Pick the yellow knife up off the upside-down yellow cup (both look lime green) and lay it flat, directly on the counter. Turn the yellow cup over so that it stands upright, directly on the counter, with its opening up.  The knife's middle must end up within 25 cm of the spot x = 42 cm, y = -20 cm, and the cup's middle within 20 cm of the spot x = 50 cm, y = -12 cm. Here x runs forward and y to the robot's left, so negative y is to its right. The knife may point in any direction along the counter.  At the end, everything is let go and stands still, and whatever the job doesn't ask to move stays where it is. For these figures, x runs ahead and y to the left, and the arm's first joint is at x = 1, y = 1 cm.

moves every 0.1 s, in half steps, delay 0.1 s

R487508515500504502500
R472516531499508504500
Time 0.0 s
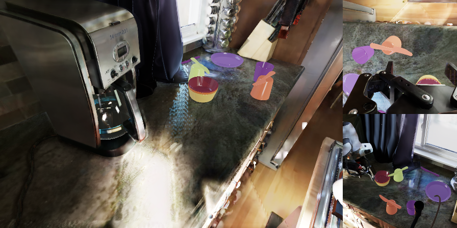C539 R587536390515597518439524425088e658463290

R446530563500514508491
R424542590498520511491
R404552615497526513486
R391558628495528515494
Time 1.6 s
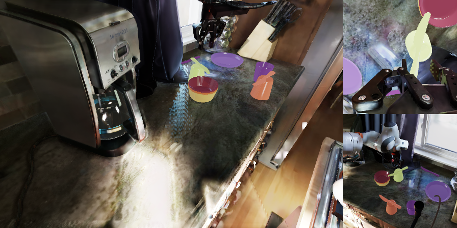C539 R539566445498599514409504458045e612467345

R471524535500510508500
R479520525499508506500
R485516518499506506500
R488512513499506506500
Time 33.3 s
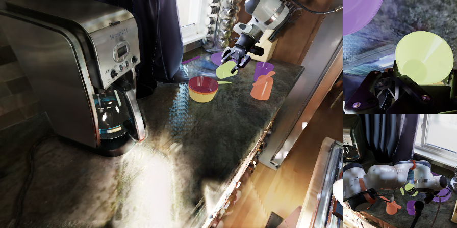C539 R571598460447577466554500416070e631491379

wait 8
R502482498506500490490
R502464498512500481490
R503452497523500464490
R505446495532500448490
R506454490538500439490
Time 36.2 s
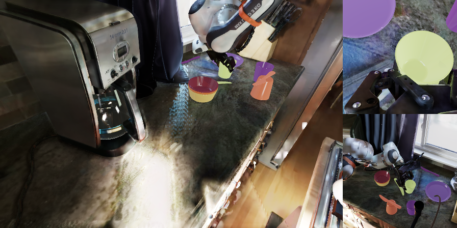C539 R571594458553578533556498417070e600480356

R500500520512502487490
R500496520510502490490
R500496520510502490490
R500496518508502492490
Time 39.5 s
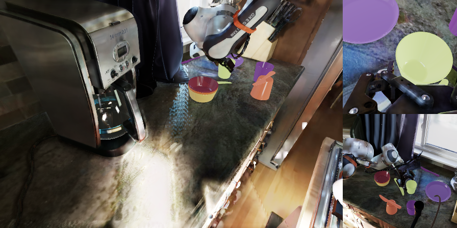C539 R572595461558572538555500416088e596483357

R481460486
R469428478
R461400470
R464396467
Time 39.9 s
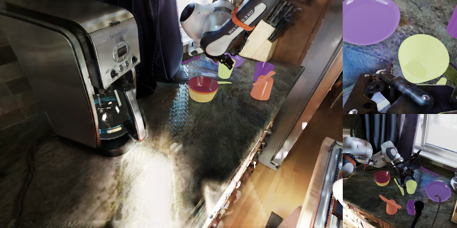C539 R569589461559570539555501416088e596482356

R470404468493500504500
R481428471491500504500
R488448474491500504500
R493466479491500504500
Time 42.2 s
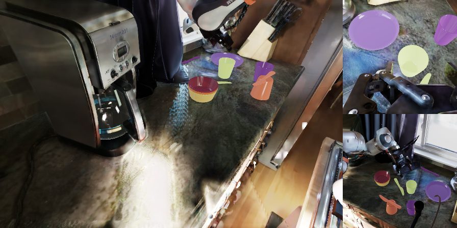C539 R562569456559571538555500416088e599476349

R503502497
R503502497
R503502497
R503502497
R504502499
R504502499
hold
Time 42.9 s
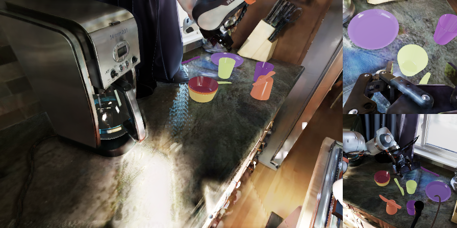C539 R562569455559572538555499416088e599476349

hold
hold
hold
hold
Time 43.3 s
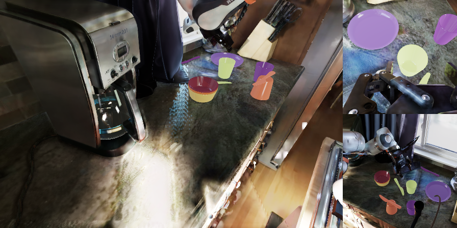C539 R563569456559572538555499416088e600475349

hold
hold
hold
hold
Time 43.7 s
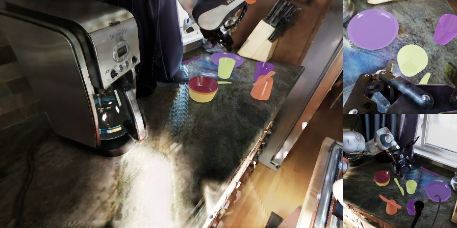C539 R563569456559572538555499416088e600475350

hold
hold
hold
hold
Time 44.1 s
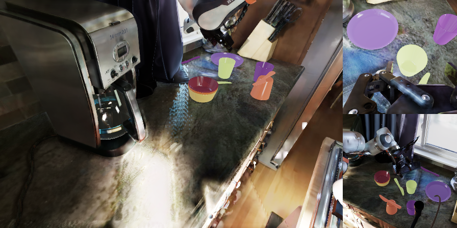C539 R563569455559572537555499416088e600475349

done
